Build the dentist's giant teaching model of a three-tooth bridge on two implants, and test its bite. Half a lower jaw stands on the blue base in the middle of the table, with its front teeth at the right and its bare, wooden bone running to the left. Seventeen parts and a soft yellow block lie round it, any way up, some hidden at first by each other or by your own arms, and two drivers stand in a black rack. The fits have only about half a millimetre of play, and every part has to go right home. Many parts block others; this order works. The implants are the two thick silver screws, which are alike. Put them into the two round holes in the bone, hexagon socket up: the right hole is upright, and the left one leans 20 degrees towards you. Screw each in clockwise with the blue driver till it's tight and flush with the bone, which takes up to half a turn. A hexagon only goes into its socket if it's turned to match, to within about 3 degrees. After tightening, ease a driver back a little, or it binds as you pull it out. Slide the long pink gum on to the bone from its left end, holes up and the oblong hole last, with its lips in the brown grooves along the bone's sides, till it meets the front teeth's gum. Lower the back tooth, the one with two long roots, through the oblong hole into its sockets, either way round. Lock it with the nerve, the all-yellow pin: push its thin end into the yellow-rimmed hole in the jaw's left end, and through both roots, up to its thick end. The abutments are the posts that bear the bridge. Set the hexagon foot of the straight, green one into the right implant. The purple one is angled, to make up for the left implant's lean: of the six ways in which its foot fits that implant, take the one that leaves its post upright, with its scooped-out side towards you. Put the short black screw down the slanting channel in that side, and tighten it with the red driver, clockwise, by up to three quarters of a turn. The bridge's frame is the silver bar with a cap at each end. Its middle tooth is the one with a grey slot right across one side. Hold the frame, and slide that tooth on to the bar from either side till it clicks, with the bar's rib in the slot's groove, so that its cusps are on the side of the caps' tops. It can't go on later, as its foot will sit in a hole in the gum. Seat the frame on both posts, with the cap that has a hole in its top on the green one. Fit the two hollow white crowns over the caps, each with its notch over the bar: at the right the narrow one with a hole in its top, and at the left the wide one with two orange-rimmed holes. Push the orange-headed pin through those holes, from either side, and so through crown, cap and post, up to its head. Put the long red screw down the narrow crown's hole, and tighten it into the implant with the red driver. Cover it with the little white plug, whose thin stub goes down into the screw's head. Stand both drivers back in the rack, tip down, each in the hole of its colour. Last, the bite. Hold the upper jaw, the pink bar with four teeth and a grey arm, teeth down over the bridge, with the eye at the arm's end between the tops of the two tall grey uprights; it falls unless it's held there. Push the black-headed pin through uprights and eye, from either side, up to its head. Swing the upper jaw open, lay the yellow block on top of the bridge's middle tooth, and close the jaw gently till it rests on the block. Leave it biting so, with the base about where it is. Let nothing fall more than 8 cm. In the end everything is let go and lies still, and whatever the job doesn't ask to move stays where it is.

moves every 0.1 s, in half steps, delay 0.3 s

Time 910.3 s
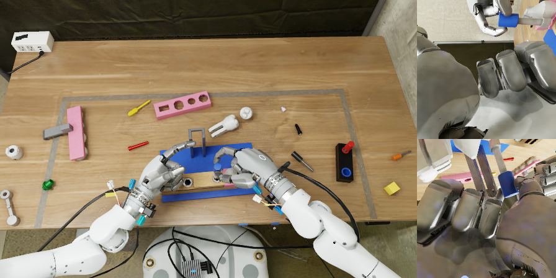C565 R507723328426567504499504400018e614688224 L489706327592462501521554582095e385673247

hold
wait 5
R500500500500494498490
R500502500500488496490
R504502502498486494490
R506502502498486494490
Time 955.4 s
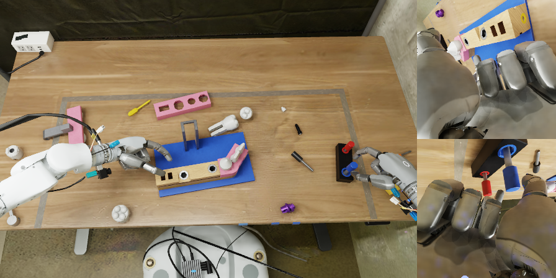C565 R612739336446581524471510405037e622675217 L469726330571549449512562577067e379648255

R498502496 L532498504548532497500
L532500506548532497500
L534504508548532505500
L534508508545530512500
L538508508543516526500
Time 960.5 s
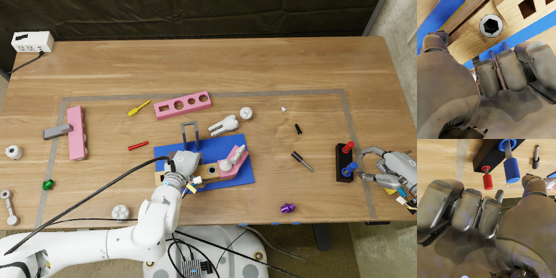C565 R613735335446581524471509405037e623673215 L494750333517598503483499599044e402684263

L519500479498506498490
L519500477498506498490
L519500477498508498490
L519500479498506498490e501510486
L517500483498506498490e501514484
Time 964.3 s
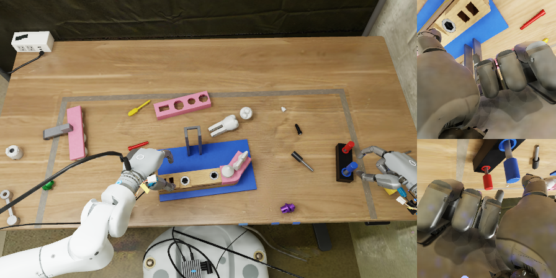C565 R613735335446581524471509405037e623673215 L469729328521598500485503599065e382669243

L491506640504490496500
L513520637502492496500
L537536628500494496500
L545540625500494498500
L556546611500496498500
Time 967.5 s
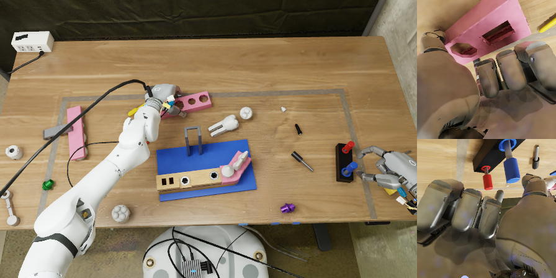C565 R613735335446581524471509405037e623673215 L476759399526596507473500596052e426683280

L498496500
L498492500
L498482500
L500472502
L500458504
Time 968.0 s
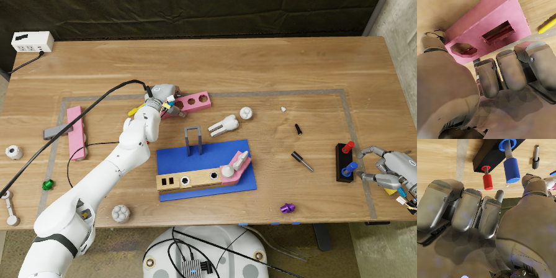C565 R613735335446581524471509405037e623673215 L475759399525596507472500596052e425683280

L500448504
L500460508
L500478508
L498494504
L498494504
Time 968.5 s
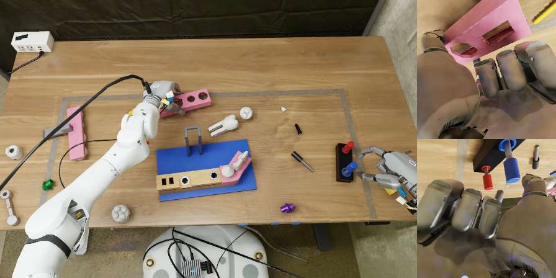C565 R613735335446581524471509405037e623673215 L476753398526596507472501596052e422681279

L498494504
L498494504
L498494504
L498494504
L500496502
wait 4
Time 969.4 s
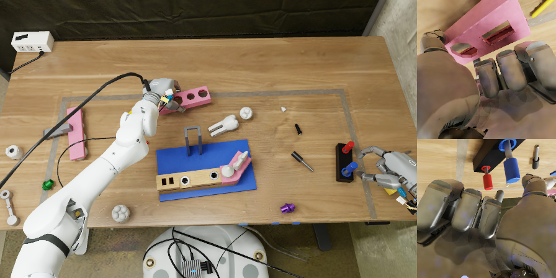C565 R613735335446581524471509405037e623672215 L475751399526596507472500596052e421681279

R500476496500500498461 L489484483
R500454492500500498461 L478470467
R461454488500498492494 L461462446500502500490
R421470482501496488500 L454462429
R379486476501494488500 L439466413
R369498477501496488500 L433468402500502500490
R359508478503494490500 L428478394
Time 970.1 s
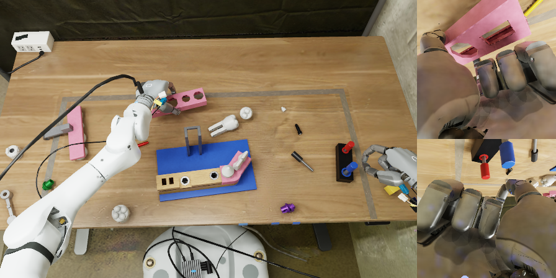C565 R609728334450583524472511405000e624669209 L470744391526596507473500596052e411680273

R359516482503494490500 L424484390
R361530483500494492500 L422492388500502502490
R359534482500494492500e489530509 L422498388
R363542487500494492500e489538525 L424506386
R360542491502494492500 L426512384
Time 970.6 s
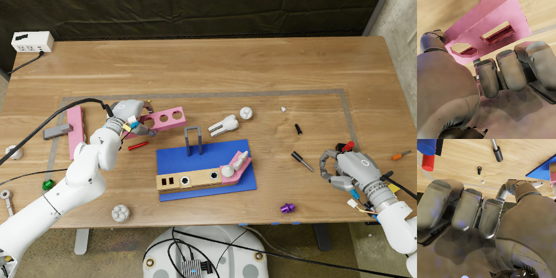C565 R577730331460588524476515404000e622669200 L454736367526596508474500596052e389673253

R370550491502494492500 L428522382498502502490
R374554491502494492500 L430530380
R402556495502494492500 L442542385496504504490
R422554498502494494500 L453548375e502490384
R462552504 L459562370e507510378
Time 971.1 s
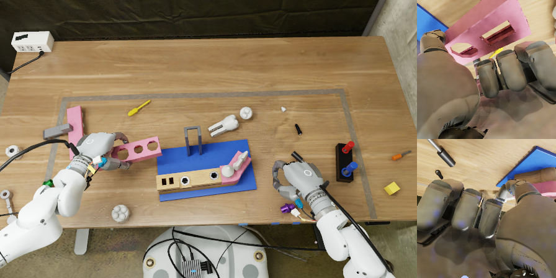C565 R547743327468592523480518404000e619678207 L437736342527596509475498597052e375655231

R484548503 L461572366e509522372
R500526506 L472566384494498502490e510526392
R500508504 L485556411494496502490e510526420
R498498504 L497536450492496498490
L505506488
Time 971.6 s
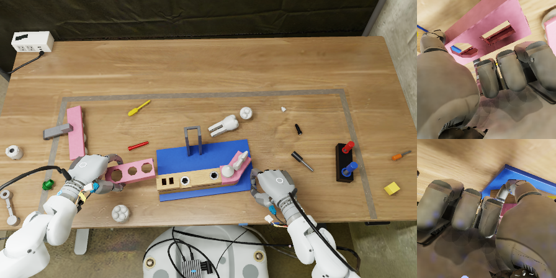C565 R535756326471593523484519403000e614688214 L433743327526596509478497598052e376655218

hold
hold
L500504496
L500504496
hold
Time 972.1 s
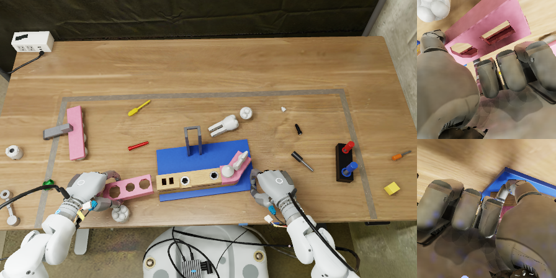C565 R534757327471593523484519403000e613689214 L432748318526596507477499597052e377657209

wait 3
R500502500
R500506500
R500508500
R500508500
R500508500
R500508500
R500508498
R502510496
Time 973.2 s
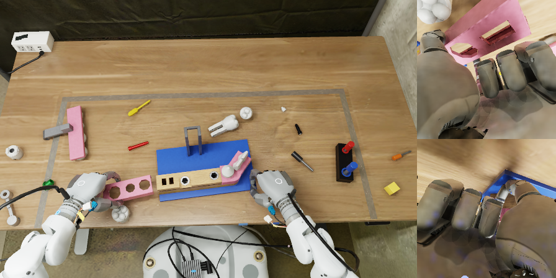C565 R534758327471593523484519403000e613690214 L432748318526596506477500597052e377658209

R502514496
R502516494
R502514492
R505514490
R505516490
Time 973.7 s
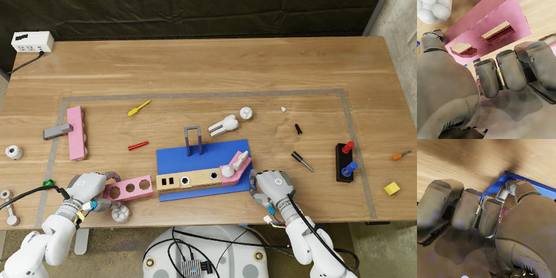C565 R534759327470592525484521404000e612690214 L432748318526596506477500597052e377658209

R504516492
R505518490
R505518490
R505518490
R505518490
R505518490
R505518490
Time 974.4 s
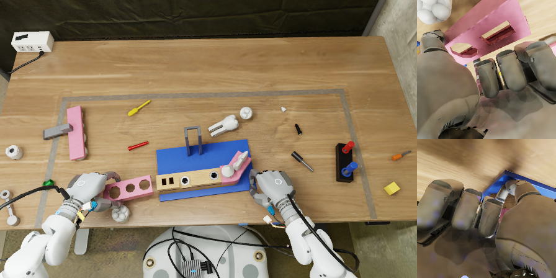C565 R534759328470592526484521404000e612690214 L432748318526596506477500597052e377658209

R505518490
R505516490
R505516490
R505516490
R505516490
R505516490 L504500502
R505516490 L510500503
R505516490 L512496503e509530484
R505516490 L514494503e511538477
R505516490 L510494505
R505516490 L506494504
R505516490 L502496504
R505516490 L502498502
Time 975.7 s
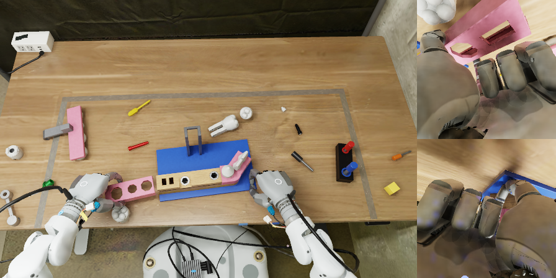C565 R534759328470592526484522404000e612690214 L433749317526596506477500597052e378662206

R505518490
R505518490
R505518490 L500496502
R505518490 L500496502
R505518490 L500498502
R505516490 L502498502
R505516490
R505516490 L504498502500500502490
R505516490 L506498502
R505516490 L508496502e509520488
R505516490 L506496502e511526485
R505516490 L508496502
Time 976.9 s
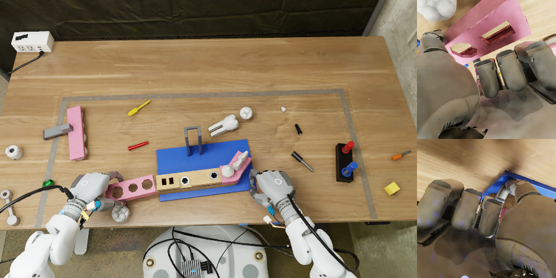C565 R534759328470592526484522404000e612690214 L434749318526596506476500597052e378663206

R505516490 L508494504500502500490
R505516490 L506496504
R505516490 L502496508e508518494
R505516490 L502498508e508520492
R505518490 L500498508
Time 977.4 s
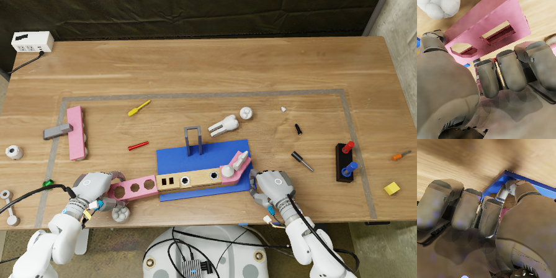C565 R534759328470592526484522404000e612690214 L435748318525597506477500597052e380666204

R505518490 L500498508502504500490
R505518490 L500500508502506500490
R505518490 L497500510500506502490
R505518490 L500500508500506502490
R505516490 L500498508e504512500
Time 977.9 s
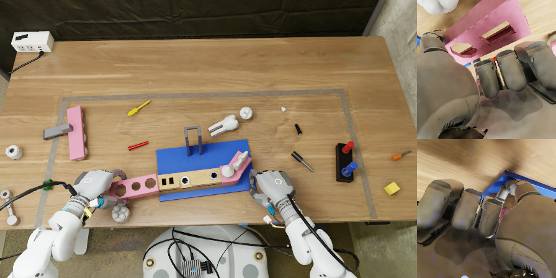C565 R534759328470592526484522404000e612690214 L436748319525597505479500598052e380668204

R505516490 L500498508500504500490e506514496
R505516490 L500498508500506498490
R505516490 L499496510502506500490
R505516490 L500498508500506500490
R505516490 L502502504
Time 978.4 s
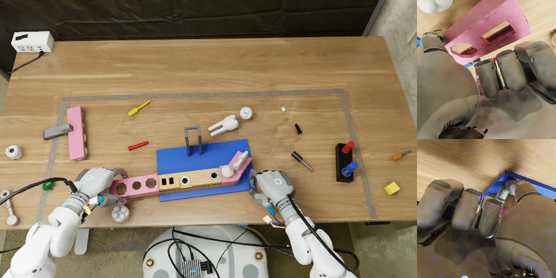C565 R534759328470592526484522404000e612690214 L436749321525597504484500599052e381670205

R505516490 L502502504e504510500
R505516490 L506500502e506514496
R505516490 L510498503
R505516490 L512500503
R505516490 L514498503
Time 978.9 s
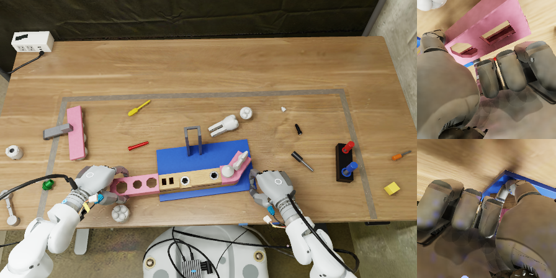C565 R534759328470592526484522404000e612690214 L437749322525597503487500599052e381670207

R505518490 L514498503
R505518490 L514498503
R505518490 L514498503
R505518490 L510498503
R505518490 L504498502
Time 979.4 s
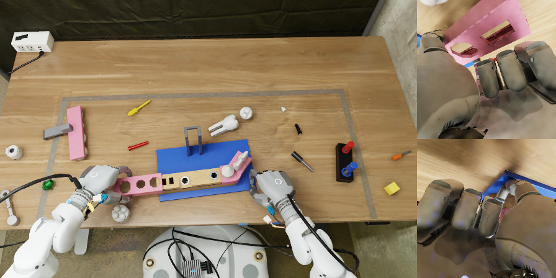C565 R534759328470592526484522404000e612690214 L439749322525597503487500599052e382672207

R505518490
R505516490
R505516490
R505516490
R505516490
R505516490
R505516490
R505516490 L504500500
R505516490 L508498500
R505516490 L510498503500502502490
R505516490 L510498503
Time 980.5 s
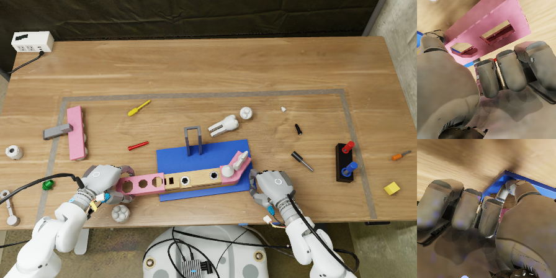C565 R534759328470592526484522404000e612690214 L441749322526597503487501599052e382673207

R505516490 L510500503502502498490
R505516490 L508502500
R505516490 L510502501
R505516490 L510500501500496500490
R505518490 L510498499
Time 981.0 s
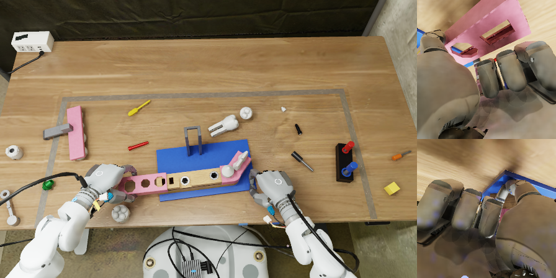C565 R534759328470592526484522404000e612690214 L443749323525597503488500599052e382674208

R505518490 L510498501498500498490
R505518490 L510498503498504500490
R505518490 L510498505
R505518490 L510500505
R505518490 L510500501
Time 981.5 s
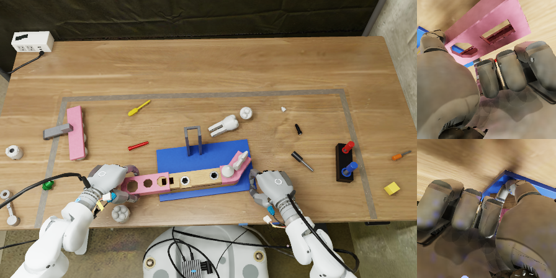C565 R534759328470592526484522404000e612690214 L444749323525597503487500599052e383675208

R505518490 L510500501500498498490
R505518490 L510500499
R505518490 L510498499502498500490
R505518490 L512498499502502500490
R505518490 L512498501
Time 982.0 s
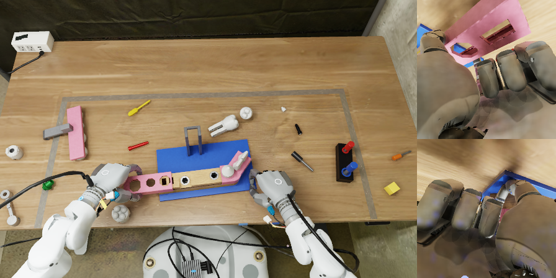C565 R534759328470592526484522404000e612690214 L446749323525597502488501599052e383676210

R505518490 L512500503
R505518490 L512500503
R505518490 L512500501500498500490
R505518490 L510502501
R505520490 L510498497498498498490
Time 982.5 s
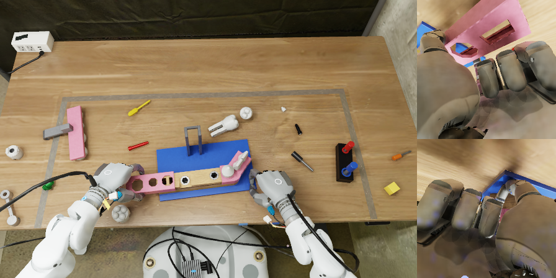C565 R534759328470592526484522404000e612690214 L448749324525597503488500599052e384677210

R505520490 L510498497
R505518490 L510498499
R505518490 L512496501500504502490
R505518490 L512494499502512498490
R505518490 L512496501502512496490
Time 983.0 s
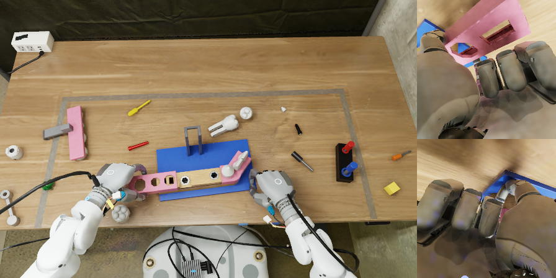C565 R534759328470592526484522404000e612690214 L450749323525597503486501599052e384679211

R505520490 L512498499502498498490
R505520490 L516498497500488498490
R505518488 L518496493500492496490
R505518488 L514494495500504496490
R505518488 L512494497500514500490
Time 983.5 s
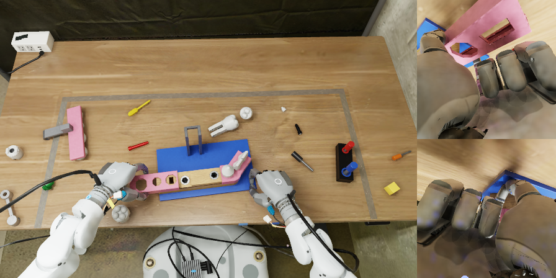C565 R534759328470592526484522404000e612691214 L451749324524597503488500599052e384679211

R503518488 L512498503498512502490
R503520488 L514506507500500502490
R505520488 L516506505502490498490
R505522488 L512504501500494492490
R503520486 L510496493498506492490
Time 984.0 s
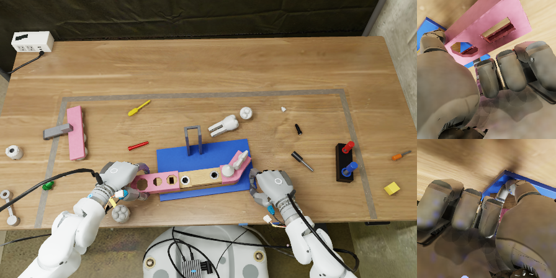C565 R534759328470592526484522404000e612691214 L452749324524597502490501599052e384679212

R503520486494500500500 L505488488500512498490
R503518486494500500500 L506488492502502504490
R503518486494500500500 L512490505504492504490
R503518486494500500500 L516496509500492500490
R503522486494500500500 L516496509498504496490
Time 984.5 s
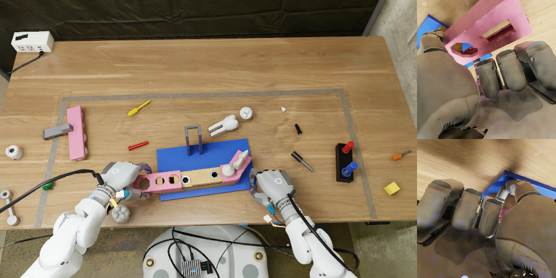C565 R534759328470592526484522404000e612691214 L453749324525597502489500599052e385680212

R503524486494500500500 L510496505500514496490
R503522486494502500500 L506496502502508500490
R503520486492502500500 L508496498504494500490
R503520486492500498500 L512498499504486498490
R503520486494500498500 L514498501500496498490
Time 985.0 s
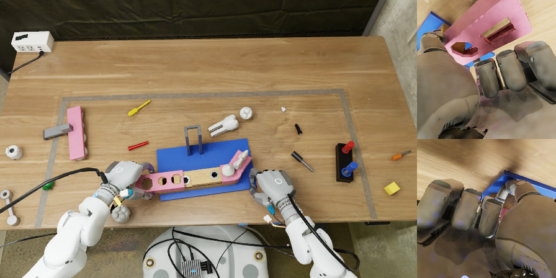C565 R534759328470592527484523404000e612691214 L456749324525597502491501600052e386681213

R503522486494500500500 L512496501
R503524484494500500500 L508496502
R503524484494500500500 L510498503
R503522484492500500500 L512500505
R505520484492500498500 L500500500
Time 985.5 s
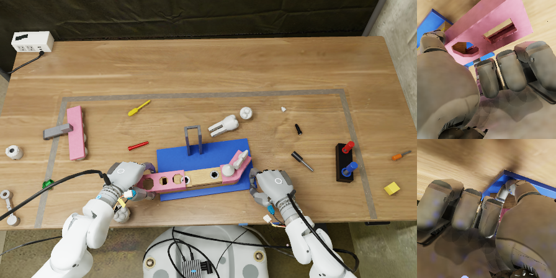C565 R534759328470592527483522404000e612691214 L457749324525597503487500599052e387683213

R503520486492500498500 L500500500
R503522486494500500500
R503522486494500500500
R505522486494500500500
R505520486494502498500
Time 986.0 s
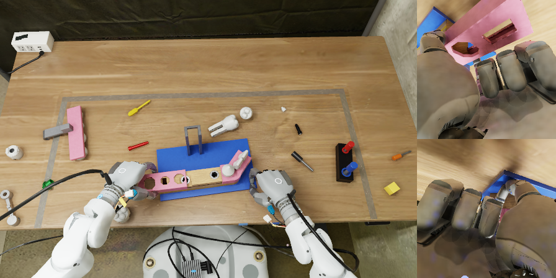C565 R534759328470592526484522404000e612691214 L458749325525597503487500599052e387684213

R505520486492502498500
R503522486492500500500
R503522486494500500500
R505522486494500500500
R505522486494500500500
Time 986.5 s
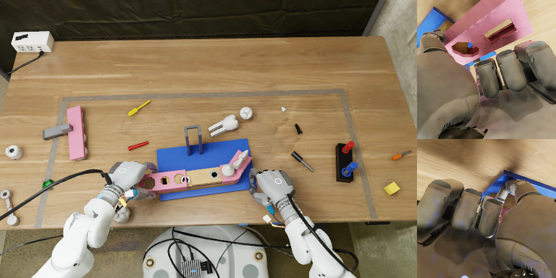C565 R534759328470592526483522404000e612691214 L458749325525597503487500599052e387684213

R505522486494500498500
R505520486492500498500
R505522486492500498500
R505522486494500500500
R505524486494500500500
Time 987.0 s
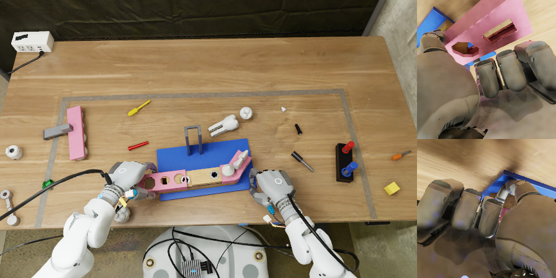C565 R534759328470592527484522404000e612691214 L458749325525597503487500599052e387684213

R505524486494502498500
R505522484492502498500
R505520484492500500500
R505520486492500500500
R505522486494500498500
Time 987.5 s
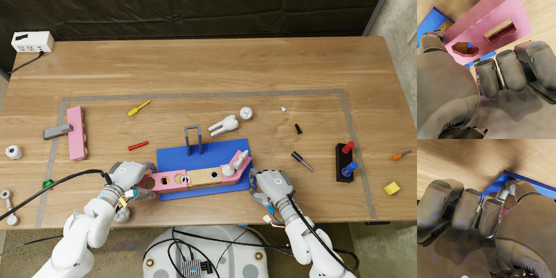C565 R534759328470591527484523404000e612691214 L458749325525597503487500599052e387684213

R505524486494500498500
R505526486494500498500
R505526486494500500500 L504500500
R505524486492502500500 L508500500
R505522486492502498500 L510498501
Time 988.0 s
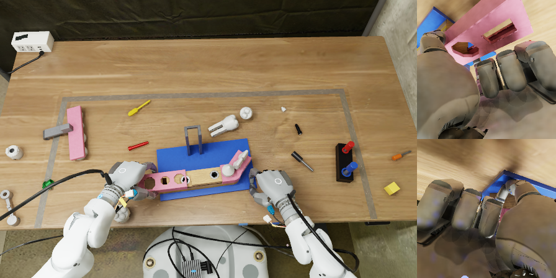C565 R534759328470592527484522404000e612691214 L458749325525597503487500599052e387684213

R505520484492500498500 L512498501
R505520484492500498500 L516500501
R505522486492500500500 L518500501
R505524486494500500500 L520498501
R505524486494500500500 L522498501
